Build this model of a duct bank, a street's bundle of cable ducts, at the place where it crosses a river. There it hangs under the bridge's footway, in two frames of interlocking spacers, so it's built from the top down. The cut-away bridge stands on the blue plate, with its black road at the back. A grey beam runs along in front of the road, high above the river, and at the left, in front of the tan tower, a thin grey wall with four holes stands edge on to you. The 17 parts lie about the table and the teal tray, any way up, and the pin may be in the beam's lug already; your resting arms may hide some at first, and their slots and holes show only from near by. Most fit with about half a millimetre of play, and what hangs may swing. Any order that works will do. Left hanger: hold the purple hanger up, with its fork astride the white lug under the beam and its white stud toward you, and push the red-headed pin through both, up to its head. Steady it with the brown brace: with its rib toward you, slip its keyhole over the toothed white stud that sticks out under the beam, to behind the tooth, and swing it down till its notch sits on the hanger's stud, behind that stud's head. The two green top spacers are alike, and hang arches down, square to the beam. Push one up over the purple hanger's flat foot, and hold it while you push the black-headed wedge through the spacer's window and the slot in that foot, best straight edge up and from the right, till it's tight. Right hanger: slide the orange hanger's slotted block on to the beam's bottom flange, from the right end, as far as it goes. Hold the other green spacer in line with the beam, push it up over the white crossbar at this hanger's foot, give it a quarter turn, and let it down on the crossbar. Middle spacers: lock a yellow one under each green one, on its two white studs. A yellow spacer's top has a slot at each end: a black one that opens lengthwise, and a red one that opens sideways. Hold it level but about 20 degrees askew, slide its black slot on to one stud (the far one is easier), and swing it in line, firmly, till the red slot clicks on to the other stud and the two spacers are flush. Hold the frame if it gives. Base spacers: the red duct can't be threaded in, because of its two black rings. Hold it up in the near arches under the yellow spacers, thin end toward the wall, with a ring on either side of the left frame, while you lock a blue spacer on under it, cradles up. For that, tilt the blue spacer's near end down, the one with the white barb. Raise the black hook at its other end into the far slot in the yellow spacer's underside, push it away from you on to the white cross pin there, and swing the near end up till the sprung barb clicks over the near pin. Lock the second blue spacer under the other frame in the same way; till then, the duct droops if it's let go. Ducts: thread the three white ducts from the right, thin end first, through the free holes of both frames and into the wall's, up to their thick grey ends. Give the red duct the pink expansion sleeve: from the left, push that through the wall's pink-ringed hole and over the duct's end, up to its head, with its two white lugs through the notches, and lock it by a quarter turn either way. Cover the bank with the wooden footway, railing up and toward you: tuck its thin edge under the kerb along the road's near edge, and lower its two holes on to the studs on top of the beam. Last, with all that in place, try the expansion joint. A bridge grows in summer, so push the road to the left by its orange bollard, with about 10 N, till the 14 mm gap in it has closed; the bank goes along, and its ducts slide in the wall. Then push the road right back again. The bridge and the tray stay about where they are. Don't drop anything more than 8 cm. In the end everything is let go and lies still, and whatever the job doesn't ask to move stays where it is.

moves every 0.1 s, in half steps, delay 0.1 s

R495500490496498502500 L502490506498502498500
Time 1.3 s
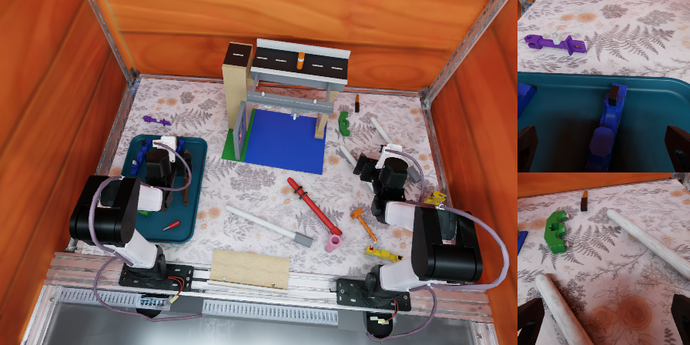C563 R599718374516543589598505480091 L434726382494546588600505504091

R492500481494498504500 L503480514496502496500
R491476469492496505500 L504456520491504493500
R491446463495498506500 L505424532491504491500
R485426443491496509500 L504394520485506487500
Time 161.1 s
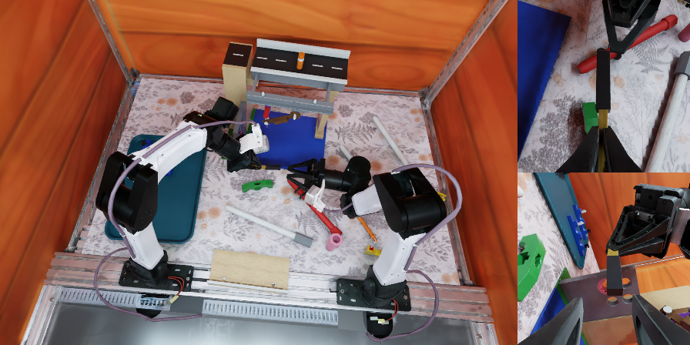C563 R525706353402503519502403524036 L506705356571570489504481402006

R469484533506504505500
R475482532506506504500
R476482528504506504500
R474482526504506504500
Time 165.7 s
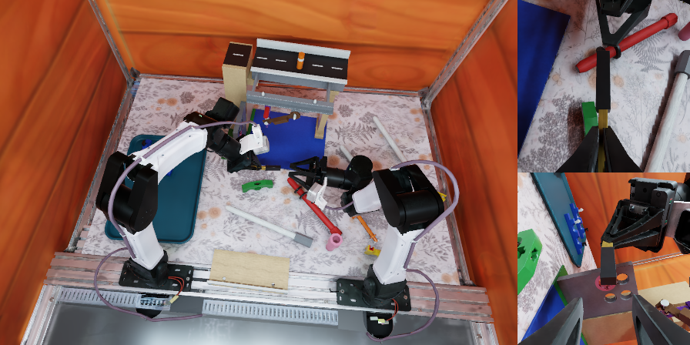C563 R527706355402501519504403523036 L506706356570570489504481402006

R475504514
R475504514500504500500
R475502514502504500500
R475500514504502500500
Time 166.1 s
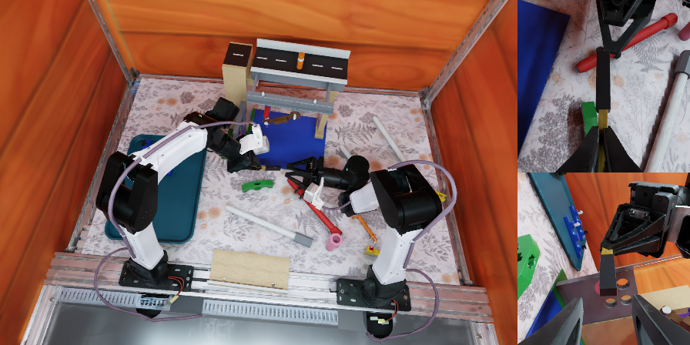C563 R525705355402500519504403523036 L506706356570570489504481402006

R477500512
R483502513
R485504513
R489504515
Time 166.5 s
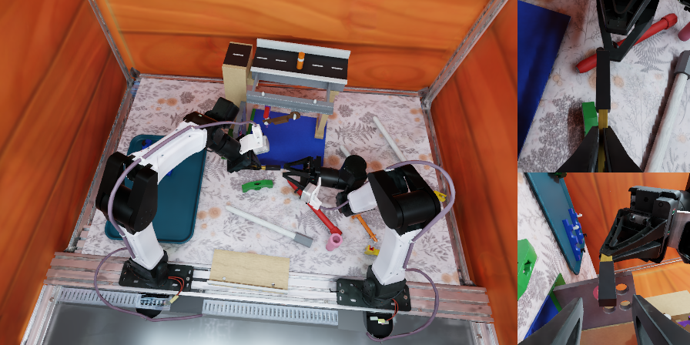C563 R523705354402500518504403523036 L506705356570570489504481402006

R489504513
R489504513
R489504513
R491504513
R495508510
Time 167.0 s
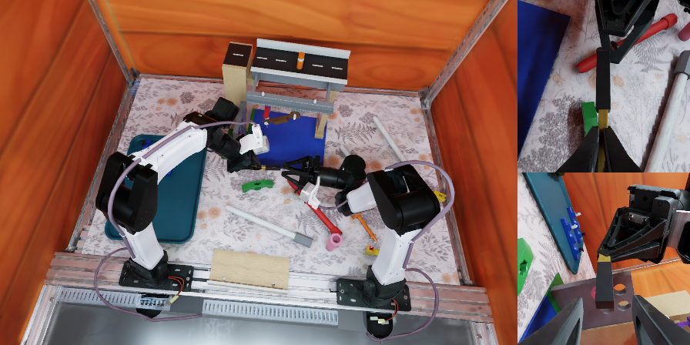C563 R522704355402500518504402521036 L506705356570570489504481402006

R498510506
R498512502
R498510500
R500508500
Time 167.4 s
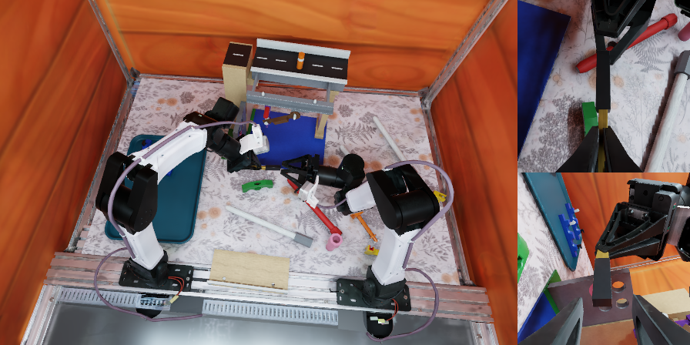C563 R521704356402500520504402521036 L506705356570570489504481402006

hold
hold
hold
hold
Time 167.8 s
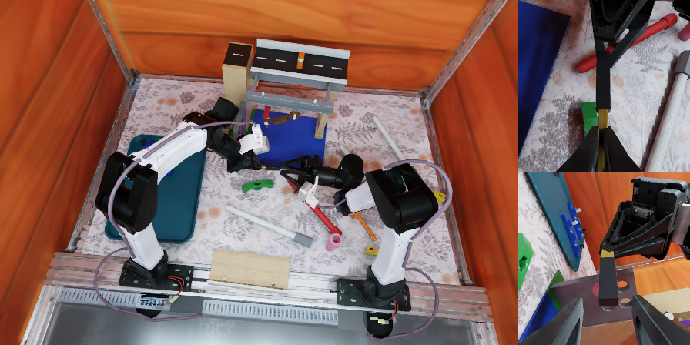C563 R521705356402500520504402522036 L506705356570570489504481402006

R498498498
R496498500
R490498501
R486500501
R484502501
R484502503
R486500503
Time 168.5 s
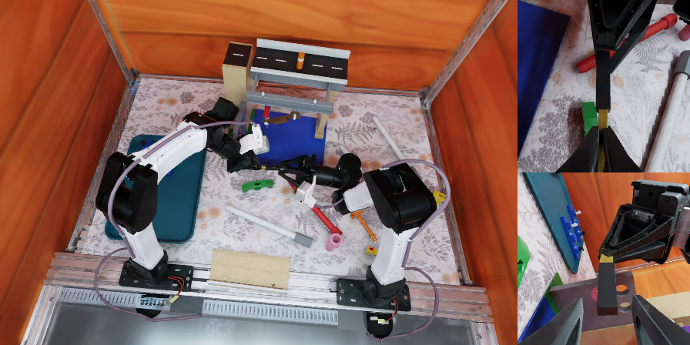C563 R519705356402500519504402521036 L506705356570570489504481402006

R486500505
R484502505
R484500505
R486502505
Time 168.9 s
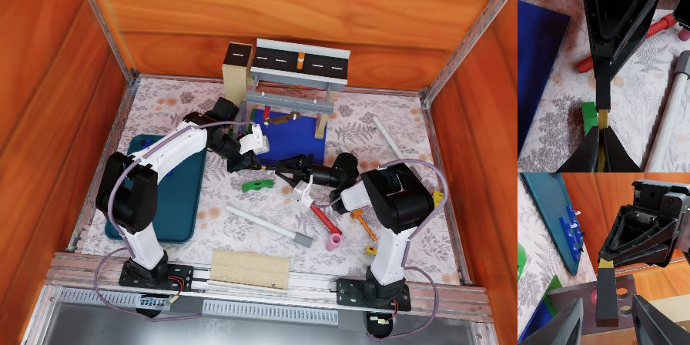C563 R517705356402500519504402521036 L506705356570570489504481402006

R490500505
R494502504
hold
hold
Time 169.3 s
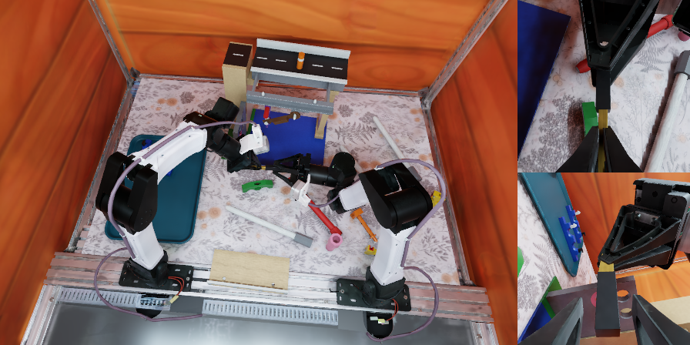C563 R516705357402500519504402522036 L506705356570570489504481402006

hold
hold
hold
hold
hold
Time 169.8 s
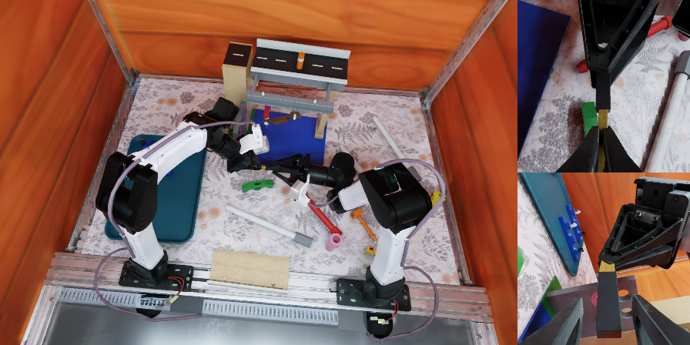C563 R515705357402500519504402522036 L506705356570570489504481402006

R500500500500500500463
R500500500500500500463
R500498500500500502485
R500500500500500500487
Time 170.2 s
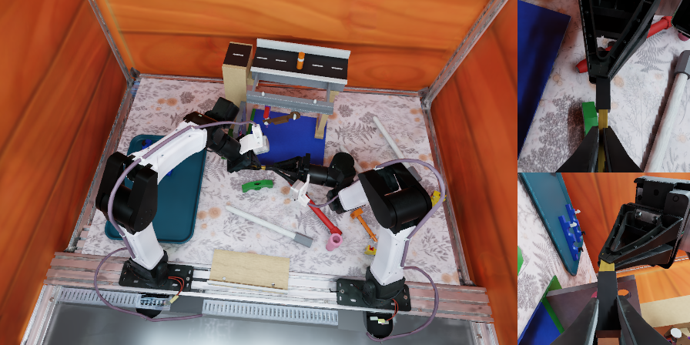C563 R515705357402500520504402522014 L506705356570570489504481402006

R500500498500500500487
R500500498500500500487
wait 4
L497508486490500499523
L494514470482500499523
L496514472482500499518
L496514474484500499500
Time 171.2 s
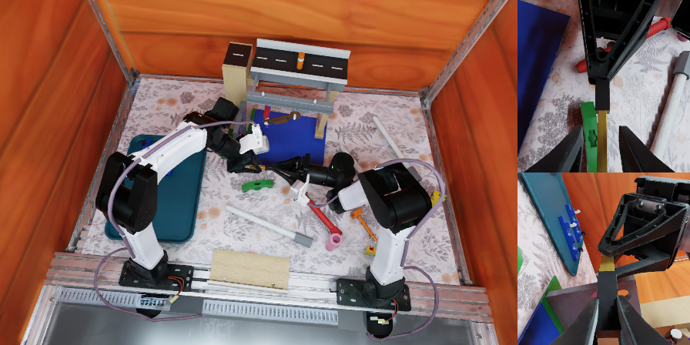C563 R515705357402500520504402522014 L506705355570570489504480402028

L494514478486500501500
L494514480488500501500
L483488487494502498500
L475460494500502496500
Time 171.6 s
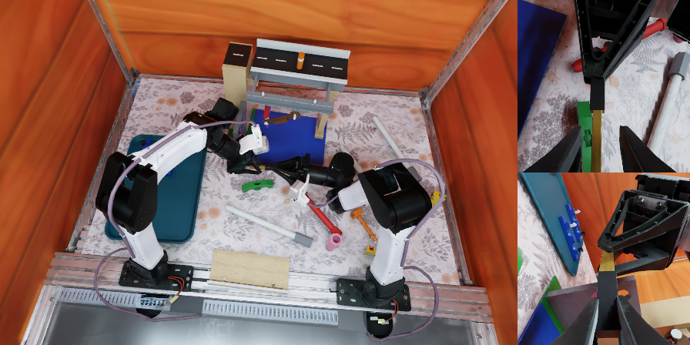C563 R515705357402500520504402522014 L505705355570570487505477403028

R509490507498504502490 L462444499
R515478515496508502490 L456432502505504494500
R527470536482518503490 L439460489509506493513
R534462551468526505490 L421494470513504493513
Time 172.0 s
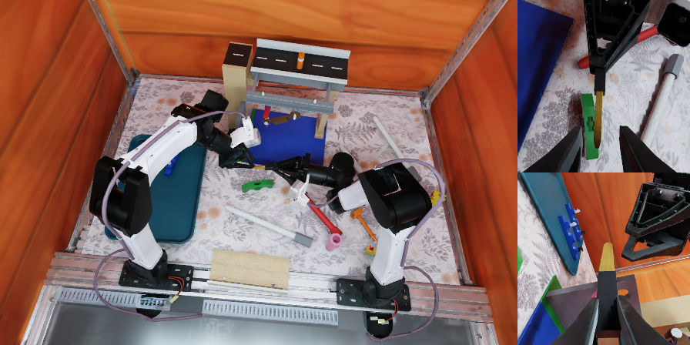C563 R515705358402501521504403523014 L499698356572569490507478403031

R548448574454538508490 L429530468513504491507
R555440588447544508490 L448552472513502489500
R549446582450540508490 L482580503512500481500
R542454571456534508490 L502604530514496477500
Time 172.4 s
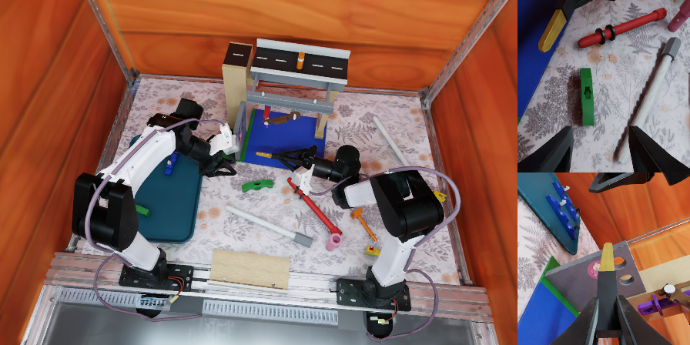C563 R521701366407505535510409541014 L487701352574567494510481402041

R530472544468522507490 L503622540525490466500
R520478528480514506490 L499636540533486457500
R513472517492508505490 L491620517536484455500
R511462515500506504490 L492586505542486454500
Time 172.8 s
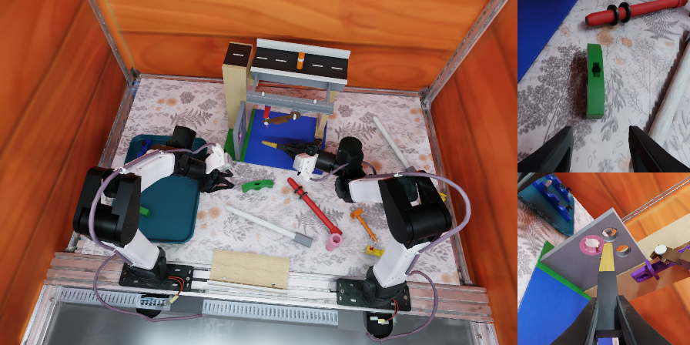C563 R524702372411512544516418554014 L484722351582557502515483403041

R509466513502504504490 L499534508545492462500
R507470513502502504490 L503504514542496471500
R505472512 L506486520533500481500
R505476508 L505488514521502488500
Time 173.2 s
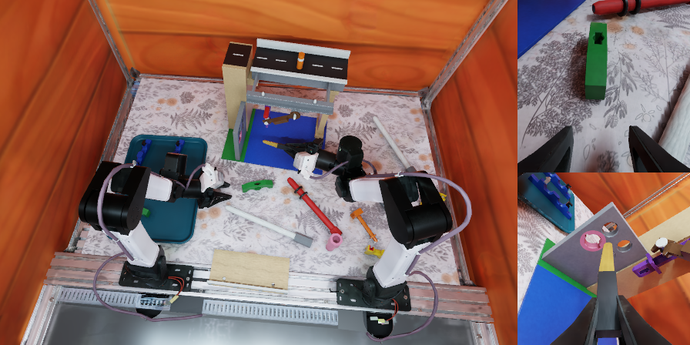C563 R525702373412513545517419556014 L483732349589543515519494402041

R505476508 L504498506511502493500
R505476508 L502506498504502496500
R505476508 L502510494
R505476508 L501512492
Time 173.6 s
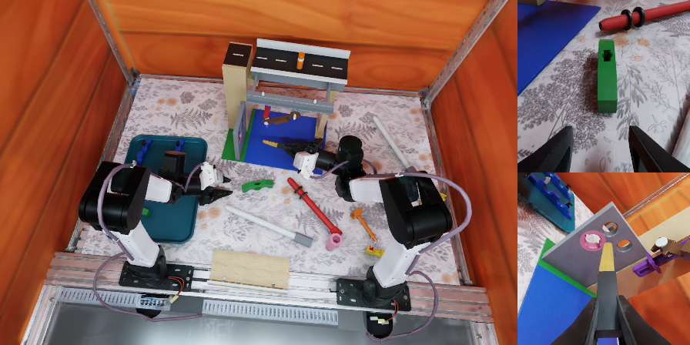C563 R525702373412513545517419557014 L484729352590539518519501402041

R502478506 L499512492
R500482502 L500508494
R500486500 L500504498
R500490500
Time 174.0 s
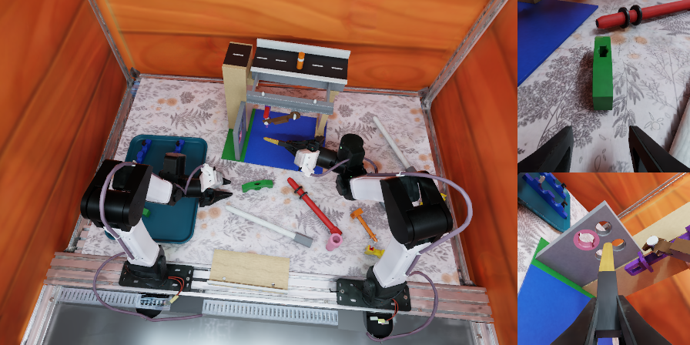C563 R525700374412512546518419556014 L484730351591538517518500402041

R500494500
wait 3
L502504500500498502500
L504508504500496504500
L508510503
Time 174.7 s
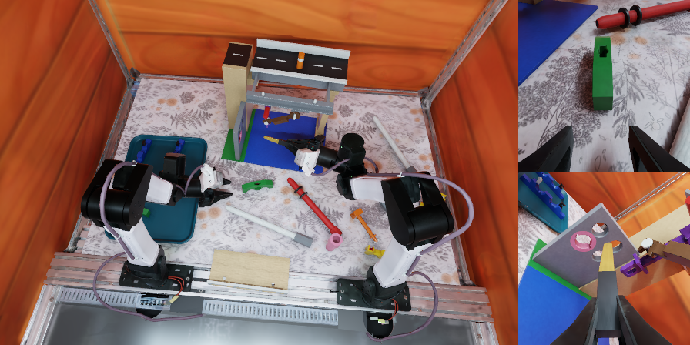C563 R525699374412511546518419555014 L484731351591538517518500402041

L513510507
L515510509502496504495
L517510511502496504495
L519510511502496504500
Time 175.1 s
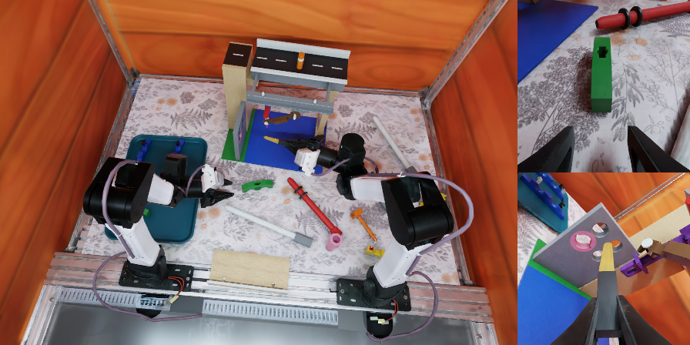C563 R525699374412511546518419555014 L485731351591537517519499402039

L519508511504496504500
L519506511504496504500
L517506511504496504500
L515506511504496504500
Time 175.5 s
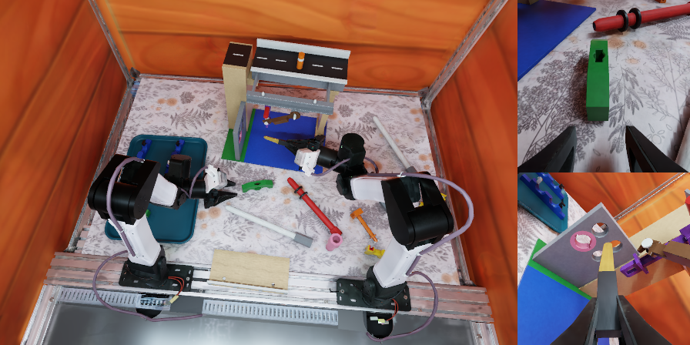C563 R525699374412511546518419555014 L487732350592536516518498402036

L513506509504498504500
L509504509504496506500
L507504509504496506500
L505504510504496506500
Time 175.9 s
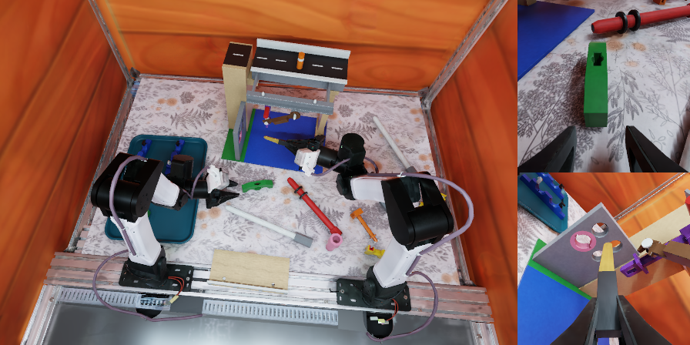C563 R525699374412511546518419555014 L489732350592536516518498402036

L505504510504496506500
L503504510504496506500
L503504510504496506500
L503502508504496506500
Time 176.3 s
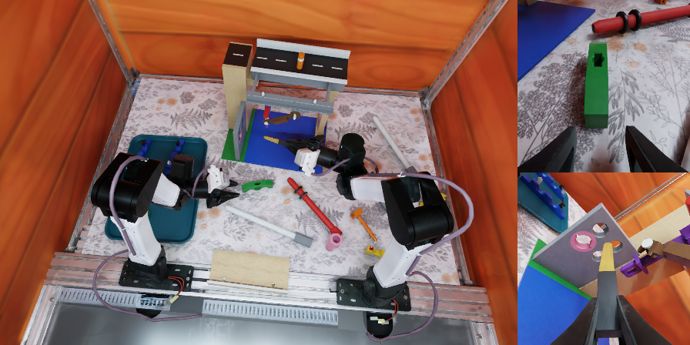C563 R525699374412511546518419555014 L489732351592536516518498402036

L501502508
L500500506
L500496504
L500496502
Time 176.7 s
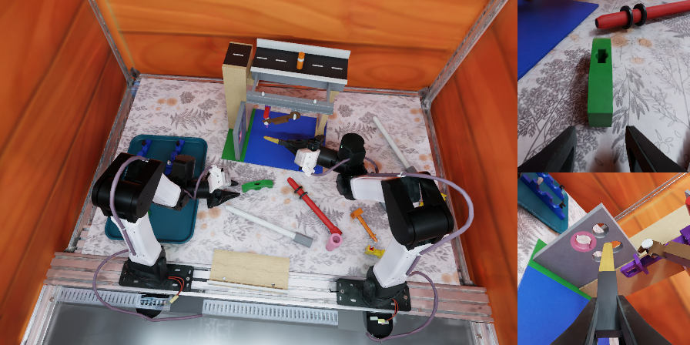C563 R525699374412511546518419555014 L489733351591538518520499402036

L502496502
L502494500
L502494500
L500496500
L500496502
L500496500
L500496500
L500496502
L500496500
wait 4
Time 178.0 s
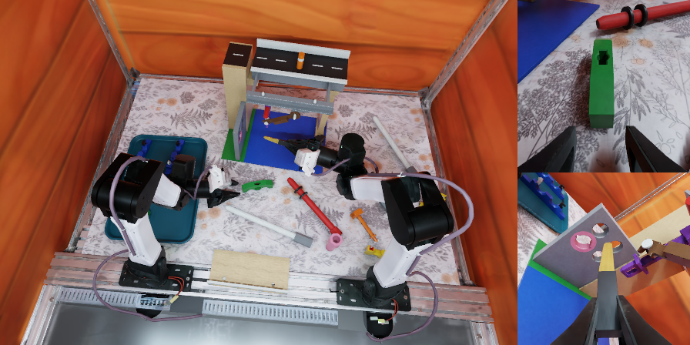C563 R525699374412511546518419555014 L489733352591538519520500402036

hold
L502500500
hold
L509496507502502498500
L513492517506502498500
L515494517
L515498515
L513506511
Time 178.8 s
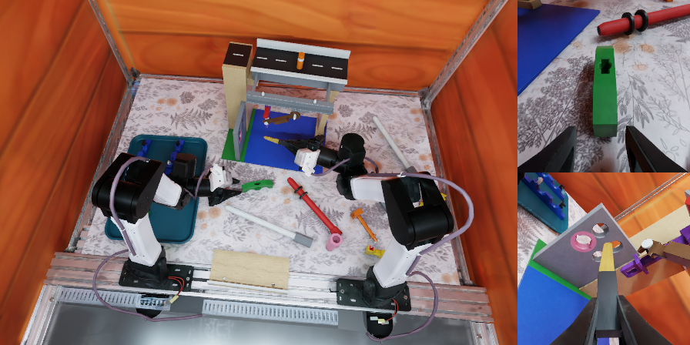C563 R525699374412511546518419555014 L491731353591537519519503402036

L511510509
L511514511
L511516511
L511518509
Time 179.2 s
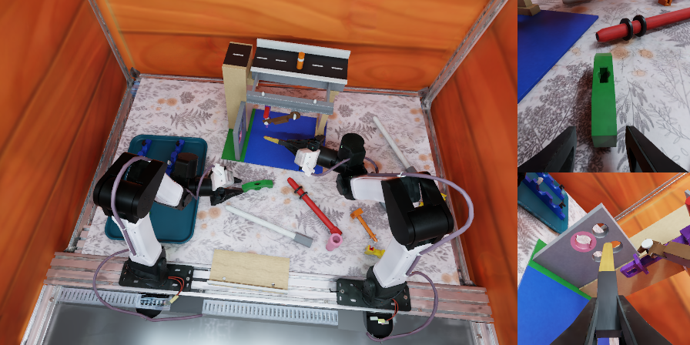C563 R525699374412511546518419555014 L492731353592535518518503402036

L509520507496496502500
L509522507494496502500
L506524505494496504500
L506526504494496504500
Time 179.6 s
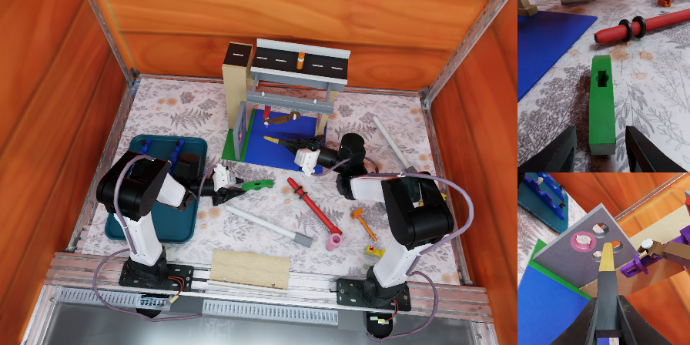C563 R525699374412511546518419555014 L494731352592535518518503402036

L504526502494496504500
L502524502494496504500
L498522502494496504500
L498520502494496504500
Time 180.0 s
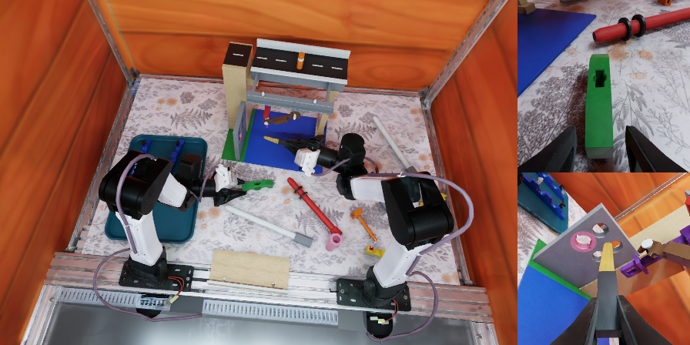C563 R525699374412511546518419555014 L495732352592535517518502402036

L498520502494496504500
L498522502494496504500
L498520502494496504500
L498518502
L500512502
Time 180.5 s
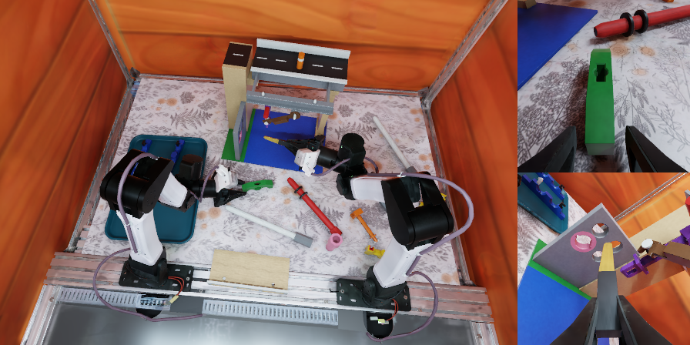C563 R525699374412511546518419555014 L494734352591537518519501402036

L500506502
hold
hold
hold
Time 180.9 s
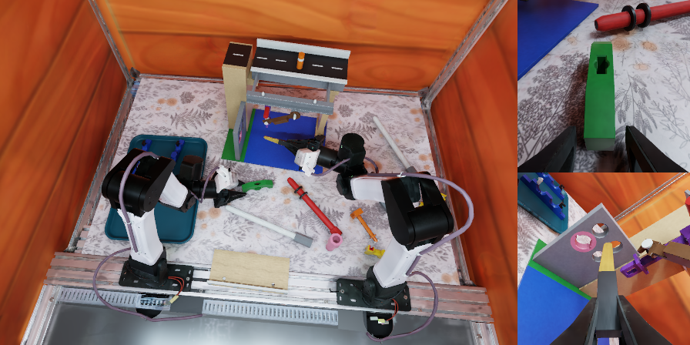C563 R525699374412511546518419555014 L494735352591538518520500402036

L500498502502502498463
L500498502502502498463
L500498502502502500484
L500498500500502500483
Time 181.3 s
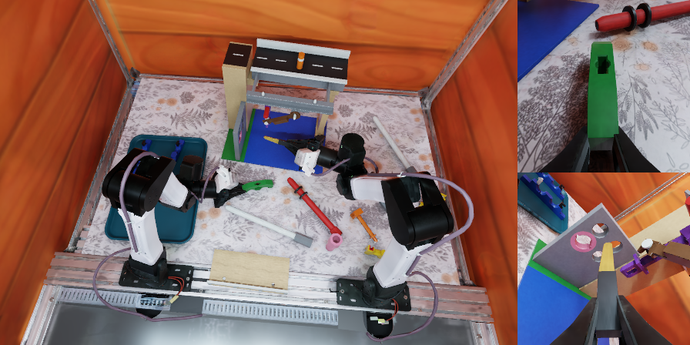C563 R525699374412511546518419555014 L494735353591538518520500402018

L500498500500502500483
hold
hold
L500500496
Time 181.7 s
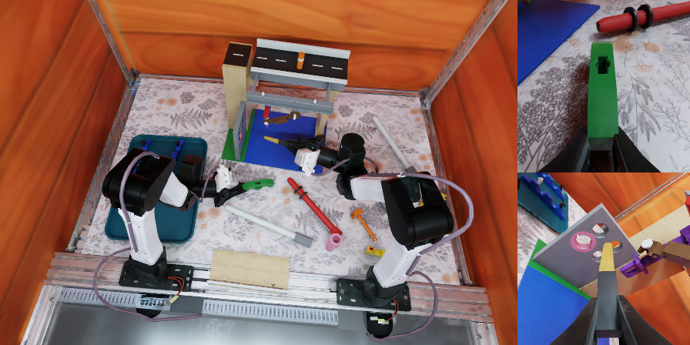C563 R525699374412511546518419555014 L494735353591538519520500402018

L502498496
L502498496
L502498496
hold
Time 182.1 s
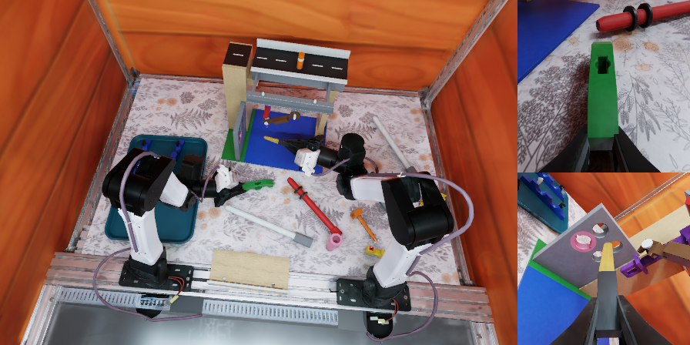C563 R525699374412511546518419555014 L494735353591538518519500402018

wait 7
R522512494510496497490 L498488498
R543526490518492495490 L498478496498498500490
R566522501535490489490 L498454496
R573526508545488484490 L500434496
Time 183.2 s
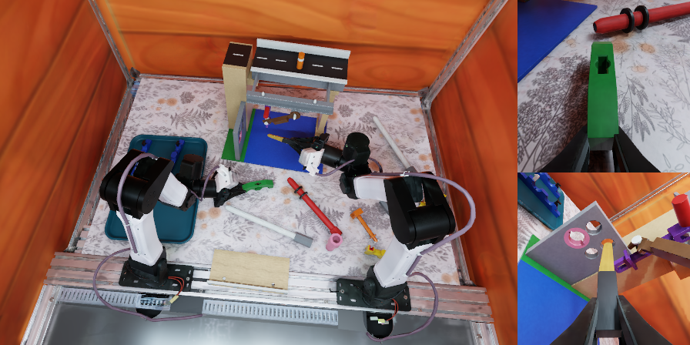C563 R530697375412508546518414548014 L494733352591538517519499402018

R535532515549486482490 L500430502498494500490
R496530524551484482490 L503434508496488500490
R469518539559484481490 L510458519494474500490
R464512547565486481490 L514480529494460500490
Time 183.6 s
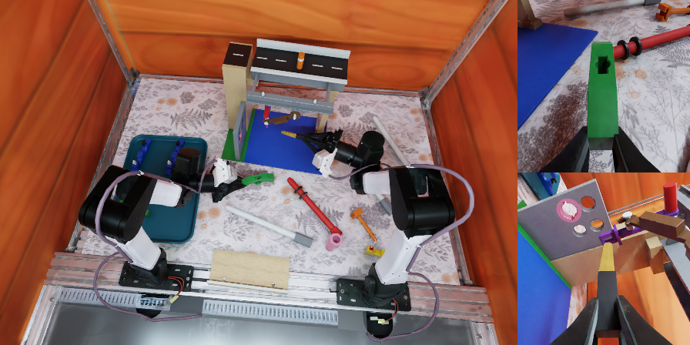C563 R538698380411503545509404525014 L495721352591536519520502402018

R467516537555488484490 L518488551496440500490
R470524527541492485490 L518484571500422498490
R477528512523494490490 L522464599506406496490
R480530504509496493490 L524448618509396491490
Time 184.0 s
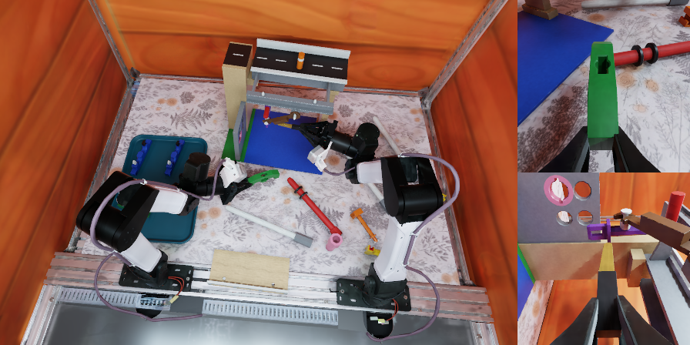C563 R535695387409497541501400496014 L500722353584542533538498407018

R484536499 L516450625509388491490
R486538499494496496490 L511450630509384493490
R486540499492496499490 L502452624511384491490
R486540499492498499490 L493456613509386491490
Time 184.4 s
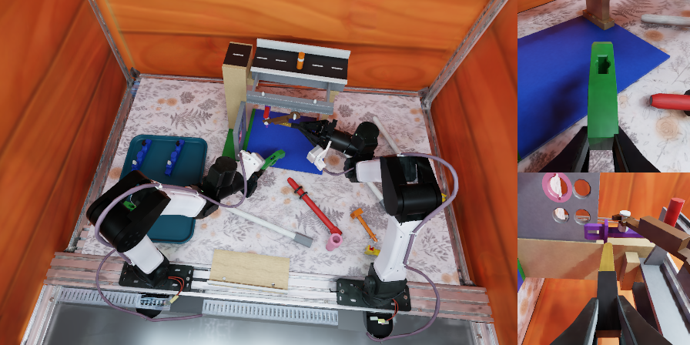C563 R535695387409496540500400490014 L509718364564543564570501429018

R488534501492498499490 L484464598509396489490
R492520501 L477470584509406491490
R500504506494504500490 L469478563507424491490
R507496509492508501490 L470484547507440491490
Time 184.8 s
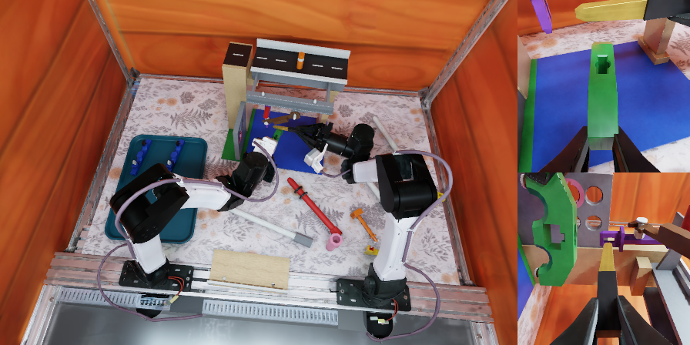C563 R533699387408498539499400493014 L513713375539540583590501457018

R507496509492506501490 L468490531507456493490
R507498507492506501490 L474494522508468495490
R505496508494506500490 L479496516508476495490
R505494508494506500490 L485492515507480493490
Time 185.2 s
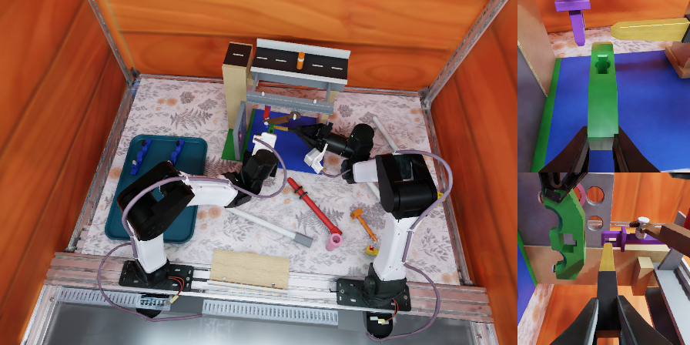C563 R533699387408499539499400494014 L511712379523539589597501474018

R507494507494506500490 L489492515507482493490
R505494508494506500490 L489492515507482493490
R505492508496506500490 L491490513508484495490
R504488506 L493486511508488495490
